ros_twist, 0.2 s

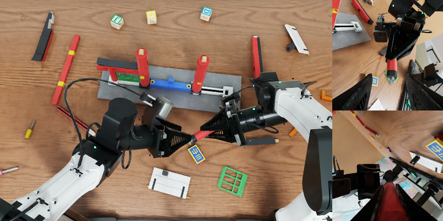R 246 -73 129, -17 92 -36, -59 -38 -71, 19. L 232 -10 148, 18 -91 -38, -60 -41 69, 54. Camera 31 37 885, 33 -1 -94, 1 -100 1

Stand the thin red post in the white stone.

right_twist: {linear: {x: 0.000, y: 0.000, z: 0.000}, angular: {x: 0.00, y: 0.00, z: 0.00}}
right_gripper: {position: 0.007}
left_twist: {linear: {x: 0.000, y: -0.003, z: 0.002}, angular: {x: 0.01, y: -0.01, z: -0.02}}
left_gripper: {position: 0.054}
